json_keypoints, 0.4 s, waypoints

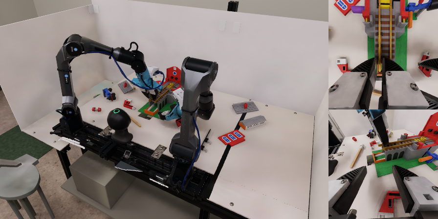R 250 -74 205, 23 87 -45, 97 -25 0, 69. L 300 42 223, 38 -3 -93, -2 -100 2, 15. Camera -543 -509 840, 71 40 -57, 49 -87 0
{"right": {"points": [223.3, -178.1, 258.7, 207.1, -62.8, 205.3, 293.6, -85.5, 204.9]}, "left": {"points": [254.4, 45.0, 333.8, 299.5, 24.2, 223.1, 300.2, 59.5, 222.4]}}

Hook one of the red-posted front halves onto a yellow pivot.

{"right": {"points": [222.6, -178.1, 259.1, 206.9, -63.1, 204.9, 293.6, -85.8, 205.5]}, "left": {"points": [236.2, 54.2, 381.7, 280.6, 23.4, 271.0, 281.6, 79.0, 269.9]}}
